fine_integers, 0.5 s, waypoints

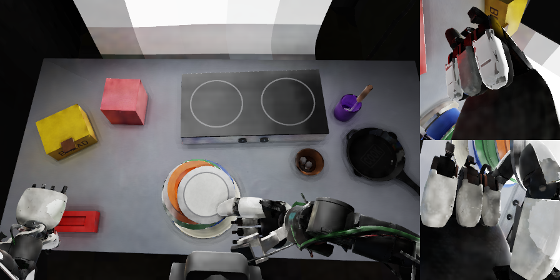R 252 -8 199, 64 75 -16, 10 12 99, 3, tips 44 86 63, 45 56 68, 26 75 5, 39 74 -10, 51 73 -28. L 245 414 65, 0 1 -100, 100 1 0, 76, tips 14 -123 79, 16 -22 82, 18 -73 13, 35 -73 3, 51 -72 -7. Camera 150 -8 870, 36 4 -93, 2 -100 -4
25178,-821,19910,7261,19752,16763,346,4417,8615,6264,4524,5639,6786,2567,7459,493,3914,7418,-977,5147,7299,-2790,24455,41388,6487,-22044,-22222,-95,7572,1420,-12339,7865,1607,-2160,8161,1757,-7298,1331,3463,-7261,278,5125,-7167,-715

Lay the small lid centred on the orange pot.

25073,-794,19424,7230,19818,16783,2824,4405,9511,6555,4620,4817,7107,2567,7459,493,3913,7418,-978,5143,7298,-2793,24452,41407,6488,-22033,-22230,-99,8085,1437,-12265,7869,1619,-2218,8159,1752,-7298,1323,3463,-7261,278,5125,-7167,-715
